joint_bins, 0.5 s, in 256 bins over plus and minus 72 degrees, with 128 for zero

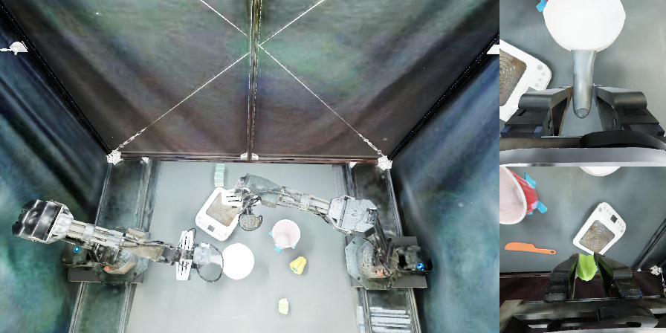R joints -19 28 -28 1 83 -115, 165 25 176, 3 10 -99, -12 99 9, 29. L joints -9 -21 50 19 30 -20, -17 151 128, 7 -54 -84, -99 4 -10, 23. Camera -203 10 1237, 44 -1 -90, 2 -100 2

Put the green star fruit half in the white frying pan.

127 128 128 128 128 128 0 172 125 132 60 129 231 0
